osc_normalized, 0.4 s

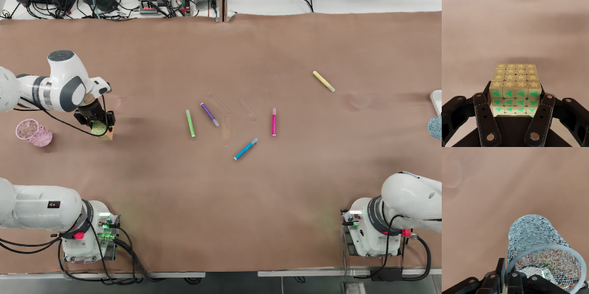R 286 -691 293, -18 18 -97, -61 -79 -4, 6. L 341 503 83, -25 4 -97, -1 -100 -4, 60. Camera -95 25 1038, 35 0 -94, -1 -100 -1

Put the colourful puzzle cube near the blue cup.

[0.287, 0.213, 0.021, 0.003, -0.004, 0.006, 1.00, 0.046, -0.359, 0.001, 0.007, 0.005, 0.083, -0.18]
